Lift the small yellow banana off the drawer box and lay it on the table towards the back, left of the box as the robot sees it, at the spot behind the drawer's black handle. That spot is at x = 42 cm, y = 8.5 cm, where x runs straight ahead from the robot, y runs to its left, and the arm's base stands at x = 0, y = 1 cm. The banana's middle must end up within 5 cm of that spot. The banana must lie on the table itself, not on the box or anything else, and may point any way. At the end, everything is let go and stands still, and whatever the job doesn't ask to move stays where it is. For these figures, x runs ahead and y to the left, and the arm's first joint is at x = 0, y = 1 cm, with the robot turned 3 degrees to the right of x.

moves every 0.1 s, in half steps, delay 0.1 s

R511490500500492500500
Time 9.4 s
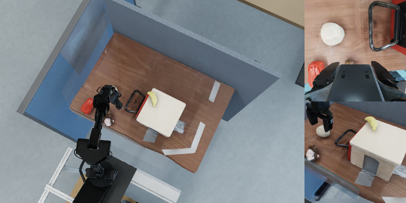C577 R465858333505600498417505556052

R525476506503484500500
R544468505501476501500
R558458508503474503500
R566460508501472501500
R569464508503472500500
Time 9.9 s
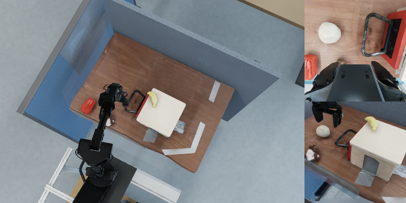C577 R472853334503600497406504535052

R569468508504474502500
R569470506503474503500
R572474506501472501500
R575480506499472501500
R571486504499474501500
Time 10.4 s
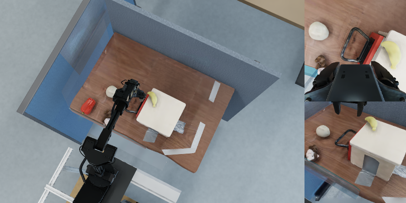C577 R488845336502600501400502504052

R564490503499478501500
R549492502499486501500
R540498504500488503500
R535502502500488503500
R531502501499490501500
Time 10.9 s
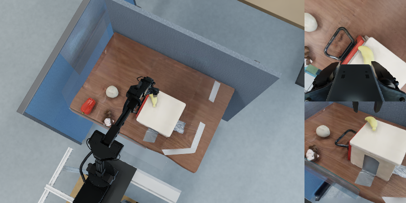C577 R499843338500600500401500484052

R527502499500494500500
R521500502500494500500
R518504502500494500500
R516510502499494501500
R514512500500494500500
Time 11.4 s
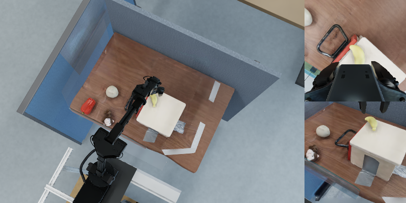C577 R504843338500600500403500476052

R514510500500496500500
R511504500
R507504502
R507500504
R506500503
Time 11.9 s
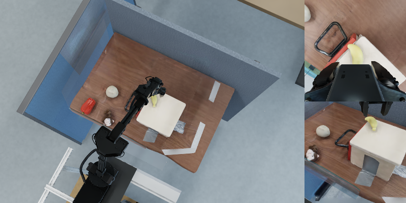C577 R505845337499600498404499473052

R506500503
R506500503
R504500502
hold
hold
hold
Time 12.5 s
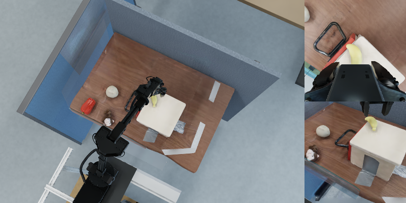C577 R506845337499600499404499473052

hold
R494516500
R489532500
R491542503
R492548500
R494538500
R496526501
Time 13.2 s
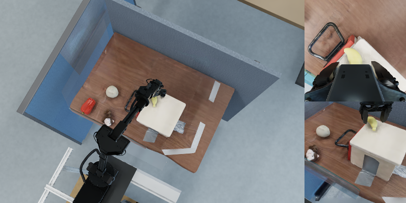C577 R506852337500600500404500474052

R496514501501500499487
R496508501501500499487
R496502501500498500492
hold
hold
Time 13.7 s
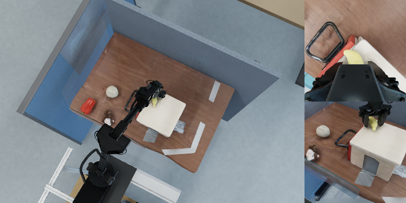C577 R505855337500600500404500473040

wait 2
R499500501500500500461
R500500500500500500461
R500500500500500500474
R500500500500500500478
R500500500500500500479
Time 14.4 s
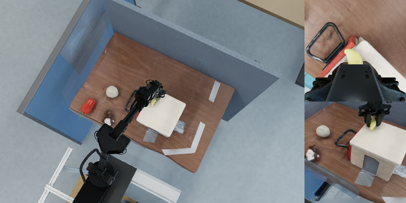C577 R505855337500600500404500473022

R500500500500500500479
R500490500
R499480501
R496456504
R494438506
R494438511
R493450510
R493472504
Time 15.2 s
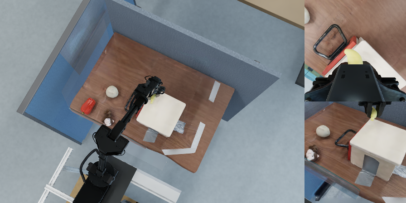C577 R504846339499600499404499472022

R496484501
R499490499
R500492497
R499492496
R499492496
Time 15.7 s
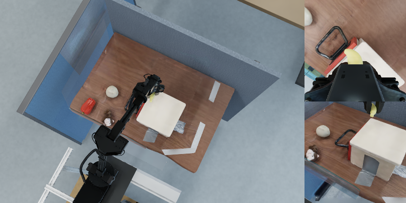C577 R504845340499600499404499471022

R500494497
R501496499
hold
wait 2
R488492517
R477488533
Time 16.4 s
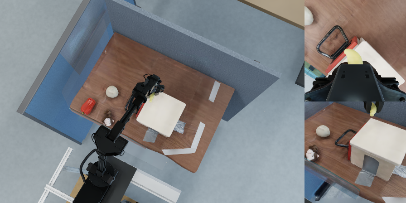C577 R503843340499600499404499472022

R465488553
R456494561
R458502557
R459520556
R459534559
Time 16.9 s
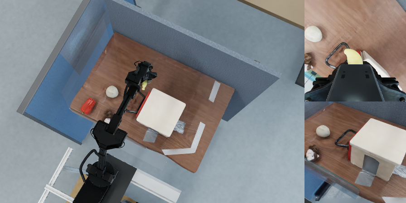C577 R496838352500600501404501473022

R459538553
R464554543
R470568538
R477572533
R482578528
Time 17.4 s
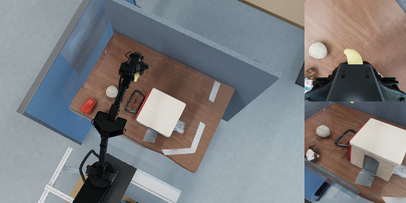C577 R488848362499600498404499473022

R485582522
R488580517
R491582511
R493580507
R496570504
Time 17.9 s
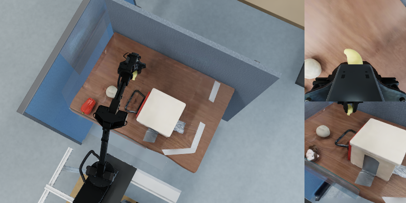C577 R486863367500600500404500472022

R497554503
R497546503
R499542501
R497538500
R497534500
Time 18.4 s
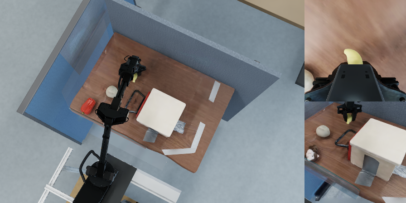C577 R485873368500600500404500472022

R499530501
R497528500
R497526500
R499526501
R499526501
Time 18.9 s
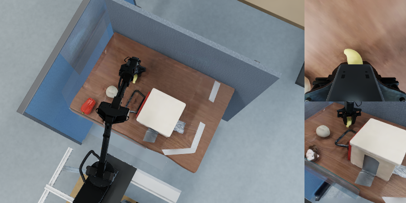C577 R485877368500600500404499472022

R497522500
R499514501
R499510501
R499510501
R499512501
R499512501
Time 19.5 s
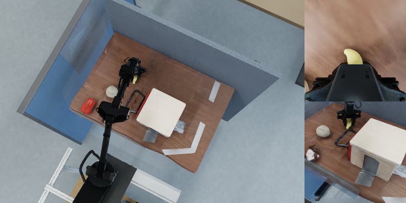C577 R485878368499600499404499472022

R499510499
R500506500
hold
hold
R500500500501500499520
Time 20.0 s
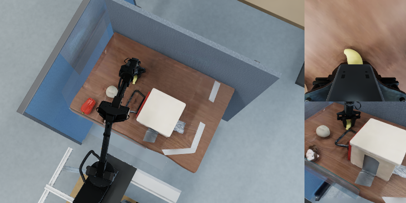C577 R485880368499600499404499472022

R500500500501500499520
R500500500500500500517
hold
hold
hold
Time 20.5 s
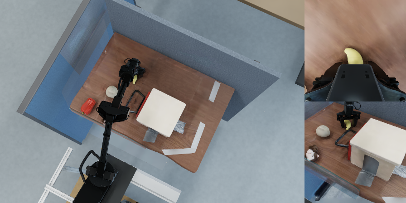C577 R485880368500600500404500472041

hold
R500486500500500500511
R499476499500500500511
R500452497500500500507
R500428497
R499414496
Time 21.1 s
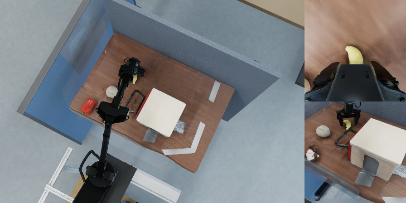C577 R485876368499600499404499472051

R499412493
R499426493
R500440494
R499464496
R500482497
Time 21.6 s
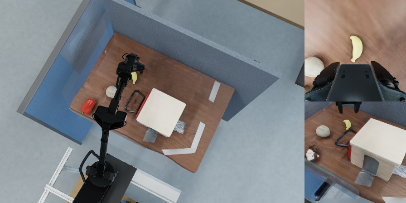C577 R484861366499600499404499472051

R499490499
R499492499
R500492497
R500492497
R499494499
hold
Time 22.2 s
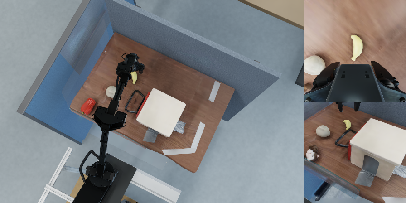C577 R484860366499600499404499472051

hold
hold
hold
hold
hold
